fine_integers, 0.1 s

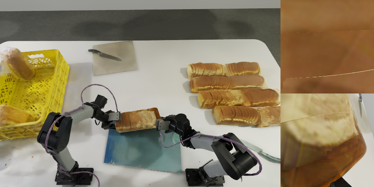R 303 -128 102, 63 62 -46, 68 -15 72, 4. L 287 149 52, -6 -57 -82, -100 -2 9, 50. Camera -91 -23 1002, 54 2 -84, 1 -100 -2
30339,-12775,10187,16963,19894,15788,408,28685,14881,5170,18906,-18017,5004,5049

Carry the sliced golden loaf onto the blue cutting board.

28297,-13577,12516,17967,16325,16708,460,23883,14765,5737,17113,-18280,4551,4978
